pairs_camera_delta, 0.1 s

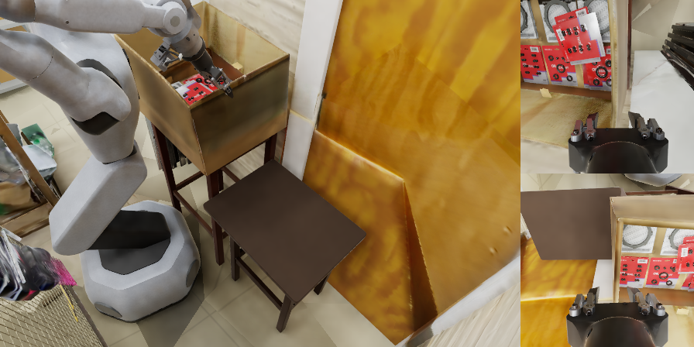R -100 -238 945, 36 36 86, -66 -56 50, 51. L -280 -623 1256, 34 55 76, -66 -44 61, 55. Camera 846, 5 -66 -75

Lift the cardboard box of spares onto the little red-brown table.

R: position x=+14 y=-32 z=-27 rotation rx=+2.6 ry=+1.8 rz=-1.4 grip=+15 | L: position x=+12 y=-42 z=-25 rotation rx=+4.2 ry=+3.4 rz=-2.8 grip=+11
